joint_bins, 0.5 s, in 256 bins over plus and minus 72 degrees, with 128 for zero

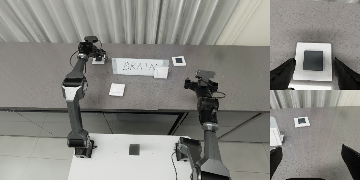R joints -8 47 -41 -1 24 0, 279 -320 181, 88 -16 -45, -16 -99 4, 97. L joints 1 125 -117 1 51 -5, 574 273 63, 57 2 -82, 3 -100 0, 65. Camera -176 -23 785, 54 3 -84, 3 -100 -1

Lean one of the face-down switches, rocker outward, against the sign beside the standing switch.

128 127 129 128 127 128 255 128 128 128 128 128 128 172
